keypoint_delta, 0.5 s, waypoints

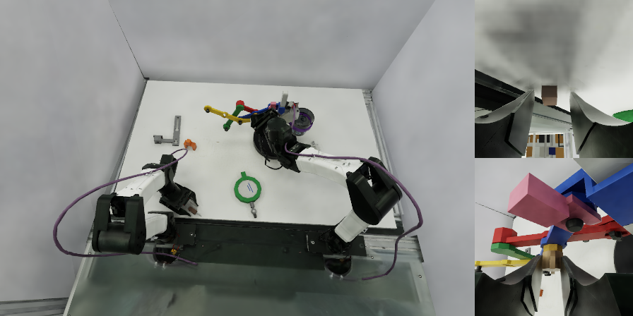R 73 733 558, -21 23 95, 69 72 -3, 22. L -179 917 268, 22 97 -12, 52 -1 86, 41. Camera 930, 0 88 47, 100 0 0

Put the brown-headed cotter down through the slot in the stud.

R500498500483482501517517500 L500492501480500463522499533
